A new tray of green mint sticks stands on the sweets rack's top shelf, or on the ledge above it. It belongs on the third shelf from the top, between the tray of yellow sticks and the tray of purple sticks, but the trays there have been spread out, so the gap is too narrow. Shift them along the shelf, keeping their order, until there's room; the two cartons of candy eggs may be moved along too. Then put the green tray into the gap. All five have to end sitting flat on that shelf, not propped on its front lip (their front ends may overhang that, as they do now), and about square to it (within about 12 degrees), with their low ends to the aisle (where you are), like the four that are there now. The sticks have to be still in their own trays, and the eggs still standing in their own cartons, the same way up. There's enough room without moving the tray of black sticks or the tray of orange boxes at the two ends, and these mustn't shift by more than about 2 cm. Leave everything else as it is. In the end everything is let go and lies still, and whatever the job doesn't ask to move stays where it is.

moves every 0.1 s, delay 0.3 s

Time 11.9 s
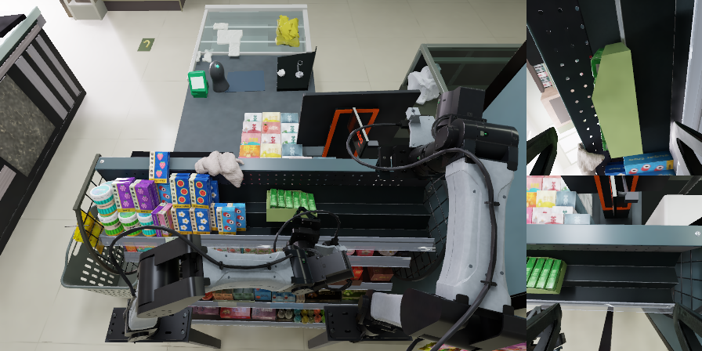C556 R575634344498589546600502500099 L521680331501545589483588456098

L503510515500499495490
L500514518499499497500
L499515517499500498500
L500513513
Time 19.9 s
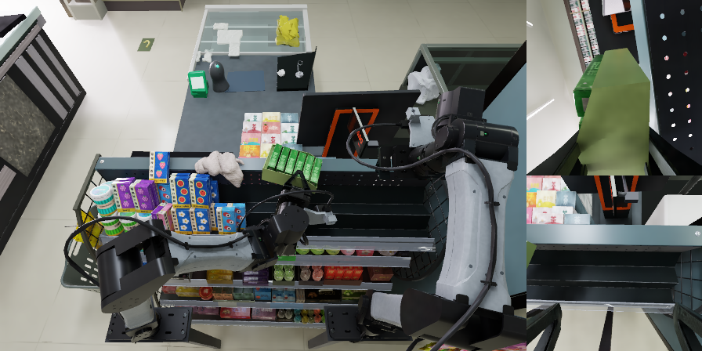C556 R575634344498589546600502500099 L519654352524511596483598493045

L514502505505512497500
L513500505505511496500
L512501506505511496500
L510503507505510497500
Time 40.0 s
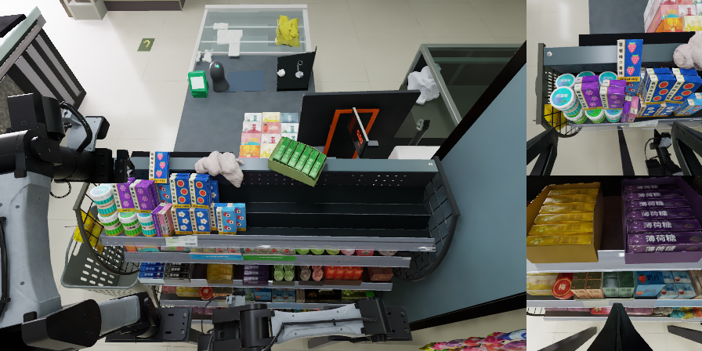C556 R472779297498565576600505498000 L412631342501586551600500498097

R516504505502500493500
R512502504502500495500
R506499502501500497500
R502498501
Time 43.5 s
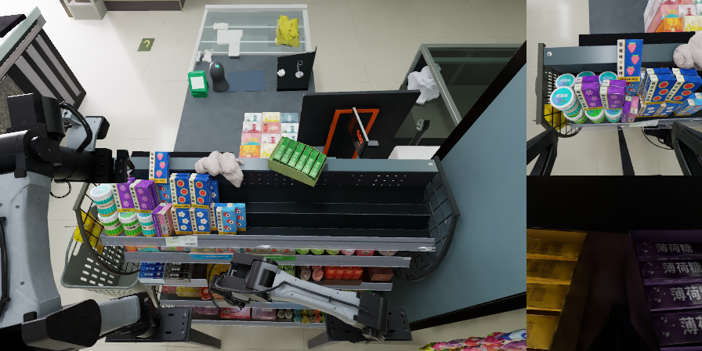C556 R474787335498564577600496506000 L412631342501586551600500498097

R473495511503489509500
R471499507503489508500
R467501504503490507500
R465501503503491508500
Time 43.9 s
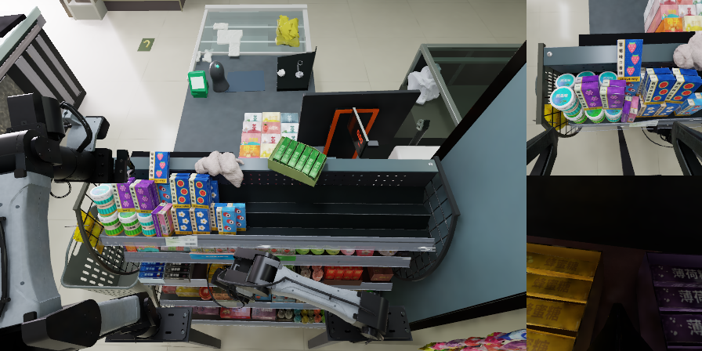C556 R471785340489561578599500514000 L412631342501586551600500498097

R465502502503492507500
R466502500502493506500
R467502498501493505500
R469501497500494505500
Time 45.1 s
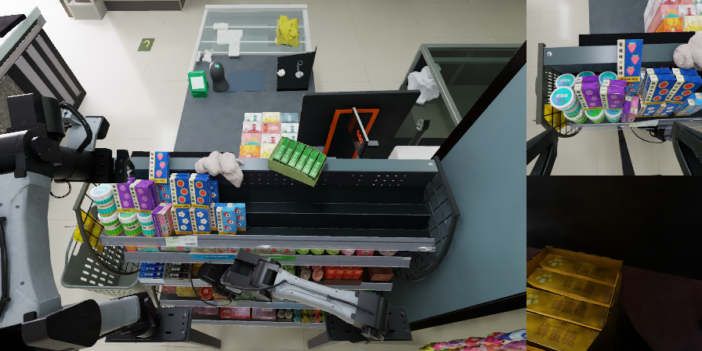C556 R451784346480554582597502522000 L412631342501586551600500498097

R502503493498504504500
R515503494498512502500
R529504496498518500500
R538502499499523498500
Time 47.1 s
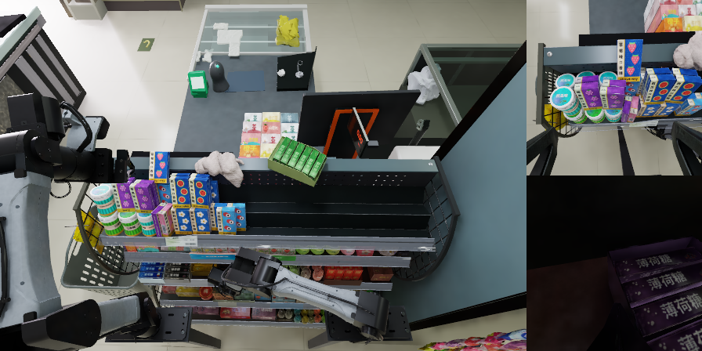C556 R483788343526554580596493473000 L412631342501586551600500498097

R469495496500485505500
R460497493499481506500
R456496485498481507500
R454494479497481509500
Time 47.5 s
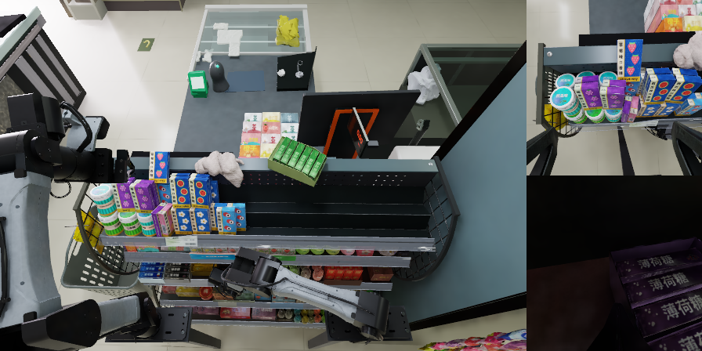C556 R483788343523554581597494476000 L412631342501586551600500498097

R461489470498486508500
R469485465498491507500
R474482462499495507500
R480482461499498507500
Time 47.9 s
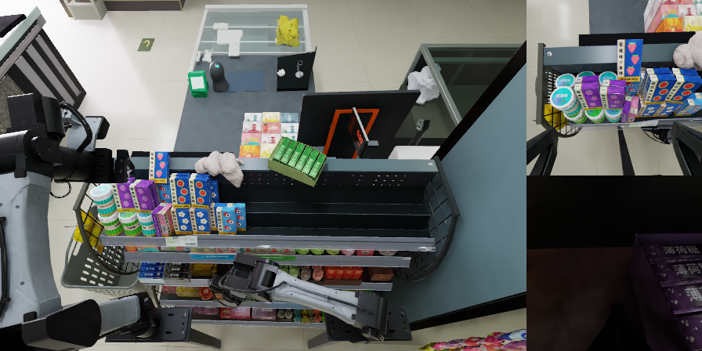C556 R477789338510555583600494492000 L412631342501586551600500498097

R488482461499500506500
R494483464500502504500
R498483471500502503500
R498483477501503503500
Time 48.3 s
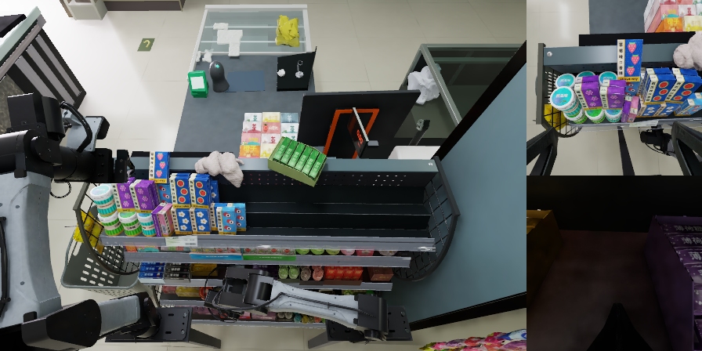C556 R471786325501557582600497500000 L412631342501586551600500498097

R500483482501503503500
R498484485501502503500
R498485486
R496486488
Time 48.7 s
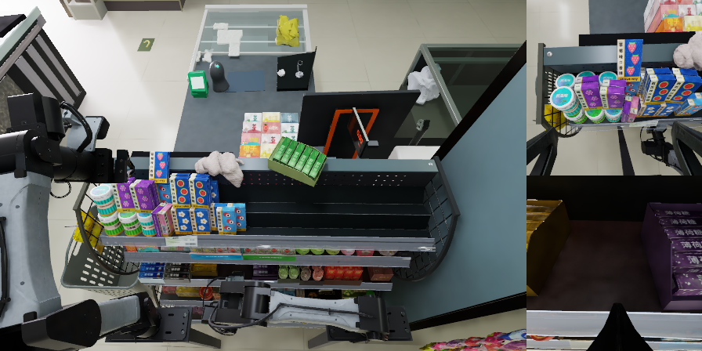C556 R472784317501557582600498500000 L412631342501586551600500498097

R495486490
R495486490
R495487490
R494487490
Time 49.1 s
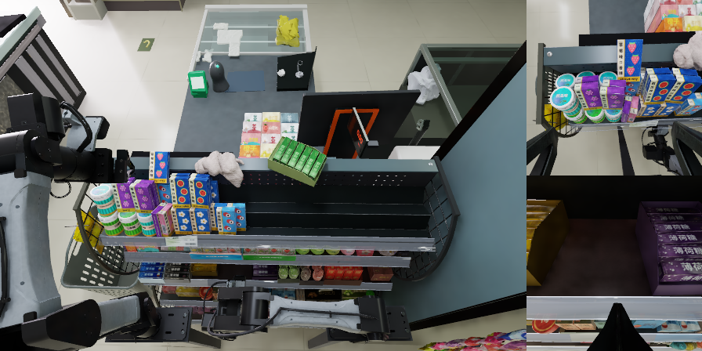C556 R473782313502557582600499498000 L412631342501586551600500498097

R494488493
R494489496
R493490498
R493490498
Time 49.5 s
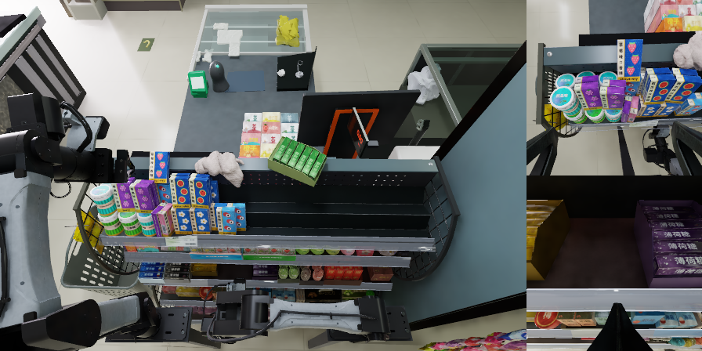C556 R474781310502557582600499498000 L412631342501586551600500498097

R493490498
R493492498
R495495498
R499499499
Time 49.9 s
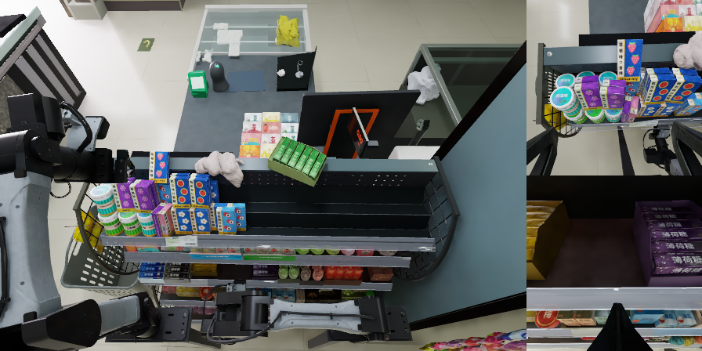C556 R474780310502557582600500498000 L412631342501586551600500498097

hold
hold
hold
R501481488498495499540
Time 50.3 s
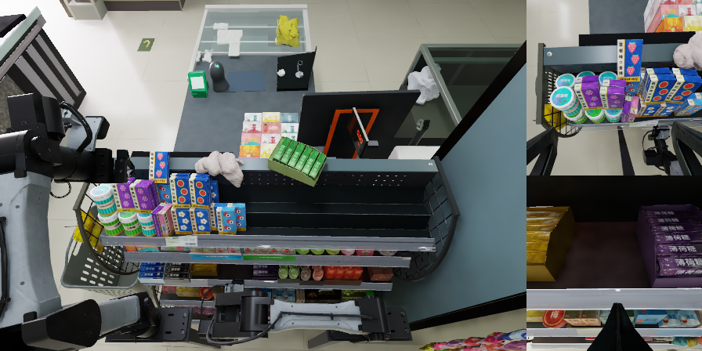C556 R472778310501556583600501498000 L412631342501586551600500498097

R501461476496490498540
R497444465494486499540
R485440460492484503540
R487442461491483503540
R496447465490483500533
R504447475491483498517
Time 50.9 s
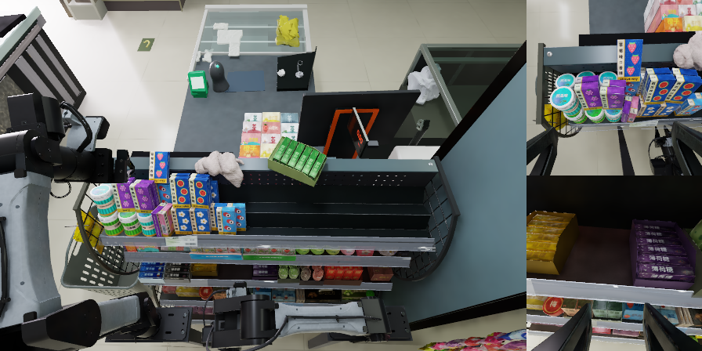C556 R475764303496557582600497507056 L412631342501586551600500498097

R506445482492483497507
R509443494493483498500
R510444503495482499500
R513447513496482499500
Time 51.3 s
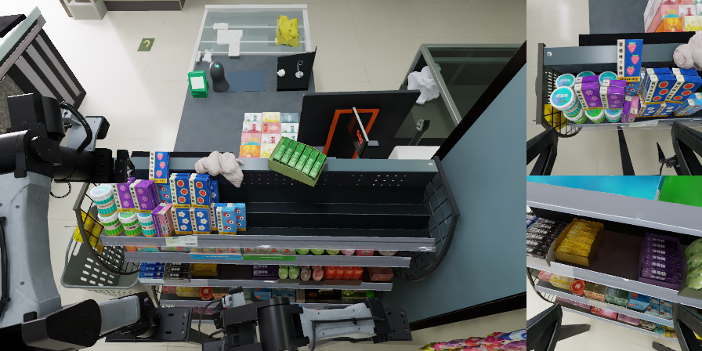C556 R475743294482561577597499524098 L412631342501586551600500498097

R513449521497483499500
R512449525498483500500
R510448524498482500500
R510448522499480500500
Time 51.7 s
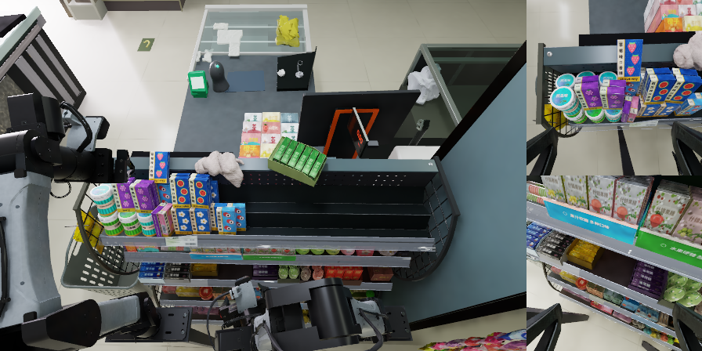C556 R483722296472564572593499538098 L412631342501586551600500498097

R511448522499479499500
R514450521499479497500
R516452521499478495500
R517454519499477494500
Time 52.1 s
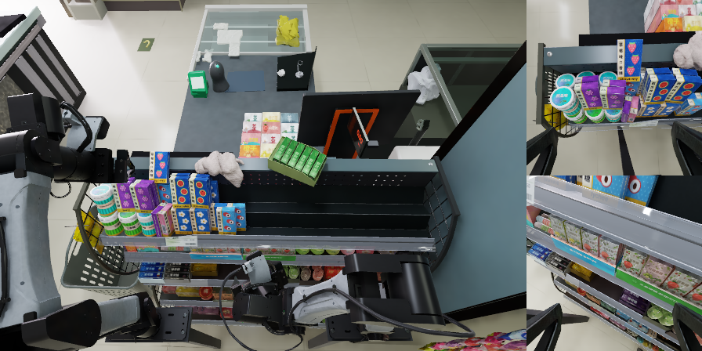C556 R490702306462562569588502547098 L412631342501586551600500498097

R517456517499476493500
R513452516499475495500
R509446516499474497500
R508444515499473498500
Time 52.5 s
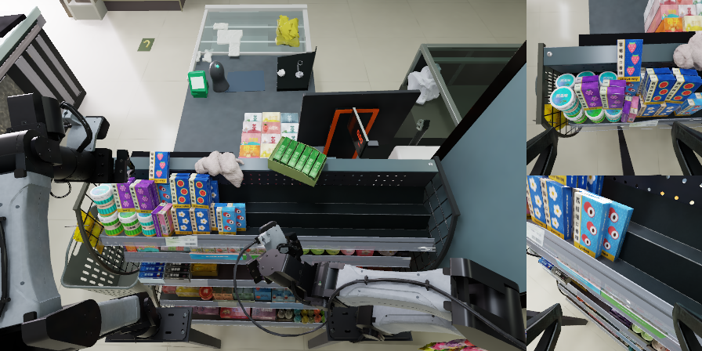C556 R499683317454560565583502556098 L412631342501586551600500498097

R508444514499473499500
R507443513499472500500
R507442513499472501500
R508446518499472504500
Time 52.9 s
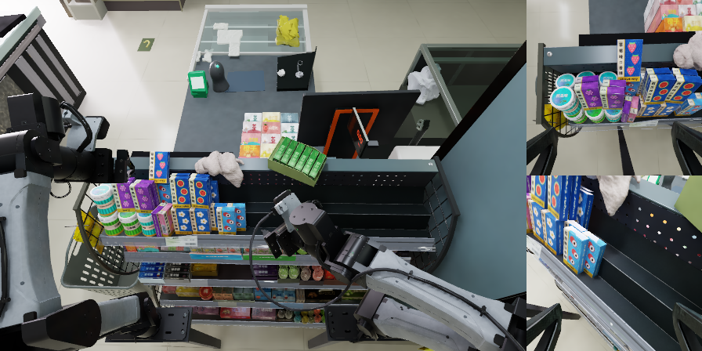C556 R508665328449562560576499565098 L412631342501586551600500498097

R510452523499473506500
R509470524499476510500
R505481524499479513500
R503488523500482515500
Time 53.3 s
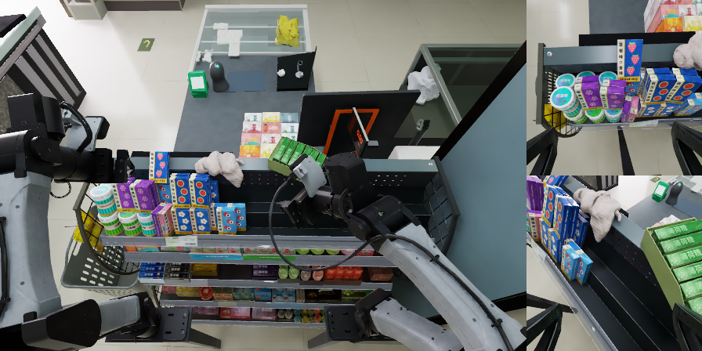C556 R517647339443563553567499574098 L412631342501586551600500498097

R497486516502485513500
R497487521504488515500
R500490526504490516500
R504495534504493517500
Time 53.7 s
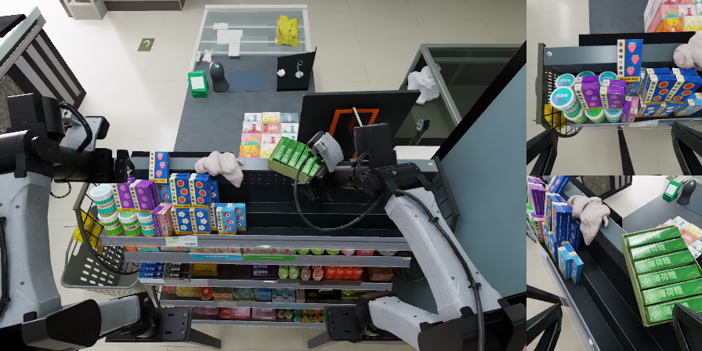C556 R525645348435562544561508579098 L412631342501586551600500498097

R503492532505494515500
R499489527507493514500
R498486524508493514500
R500487525508494513500
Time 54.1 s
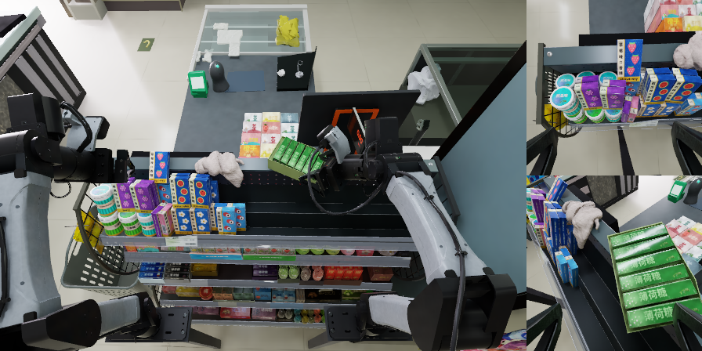C556 R529649355429558541559517579098 L412631342501586551600500498097

R500487523508495512500
R499486520508495511500
R498485518508495510500
R498486517507495510500
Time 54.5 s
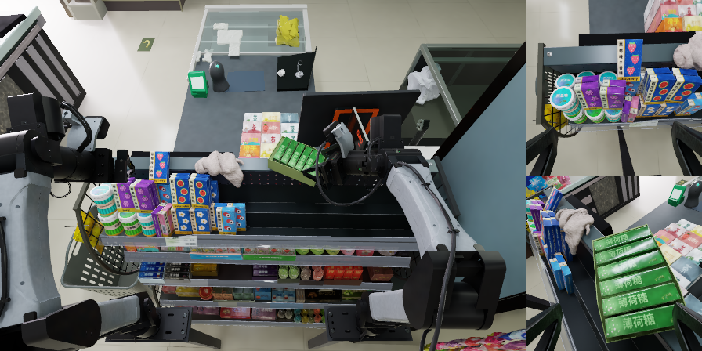C556 R531651361425553541558522578098 L412631342501586551600500498097

R498487516506495509500
R499487516506496509500
R499487515506496509500
R498487513506496508500
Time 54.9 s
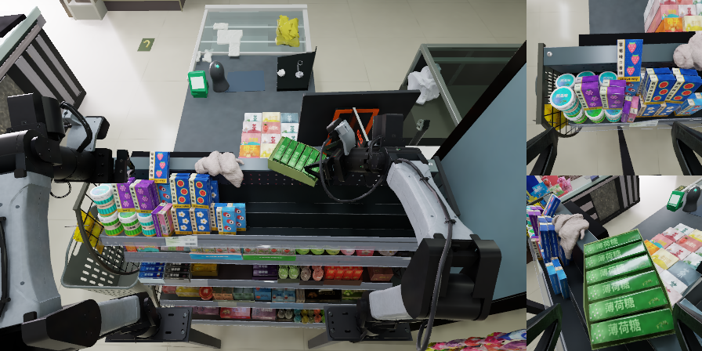C556 R532652364424550541557523579098 L412631342501586551600500498097

R497487511506495508500
R496486509506495507500
R496486508506495507500
R496485508506495507500
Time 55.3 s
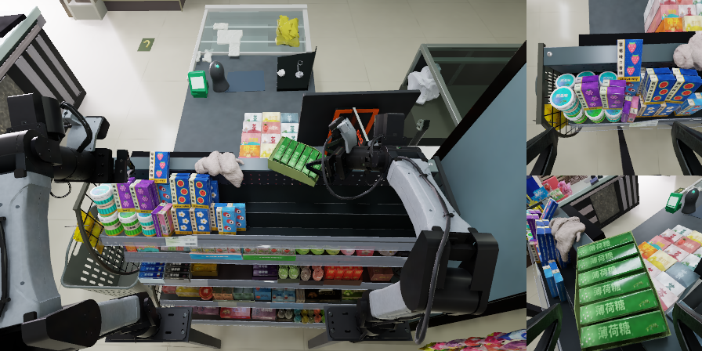C556 R533653366423548542558524578098 L412631342501586551600500498097

R496485507506495507500
R496488506505496506500
R496491502503496504500
R497494500502497503500
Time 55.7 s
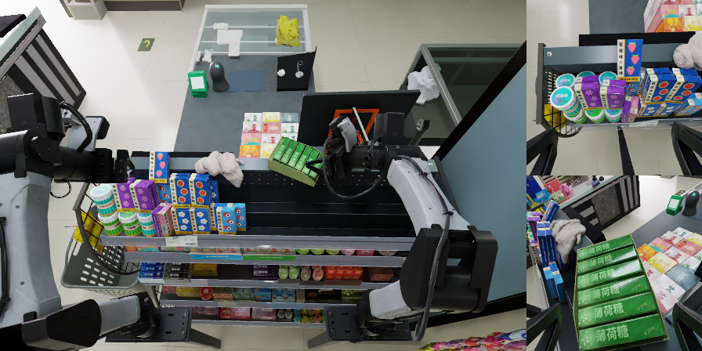C556 R533652367422546542556524579098 L412631342501586551600500498097

R498497499
hold
R500502499
R501503499
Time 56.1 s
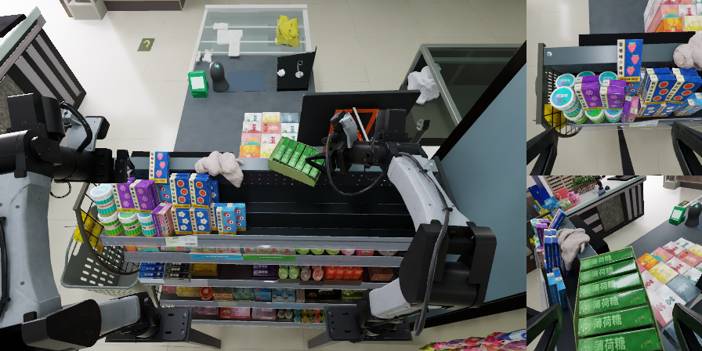C556 R532649369419541541553523582098 L412631342501586551600500498097

R501503499
R501503499
R500503499
R500503499
R500503499
R500503499
R493507501
R486511503
R484515504
R484515506
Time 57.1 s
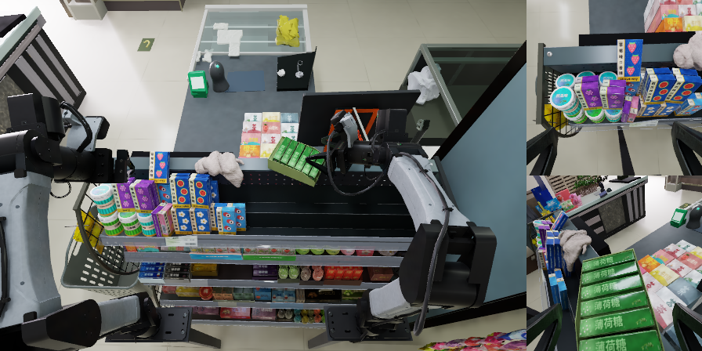C556 R532648369418540541552523582098 L412631342501586551600500498097

R491515506
R496514506500503499500
R497512502
R496509499
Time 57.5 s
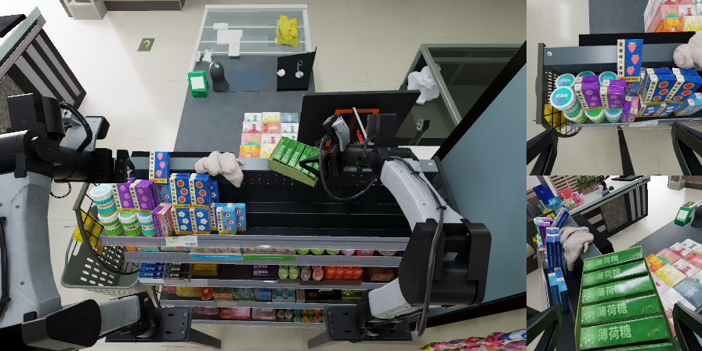C556 R528652368417540539551523583098 L412631342501586551600500498097

R495508497502501498500
R495506496505499497500
R495505496509497495500
R496503495513495494500
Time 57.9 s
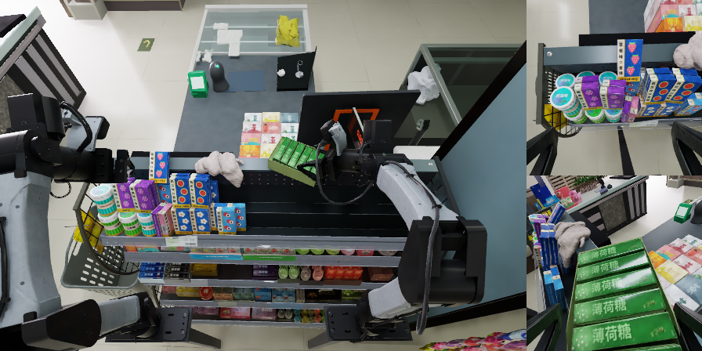C556 R527657368418541540552524582098 L412631342501586551600500498097

R496504496515494493500
R497504497514494494500
R497503498511496495500
R497503499509497496500
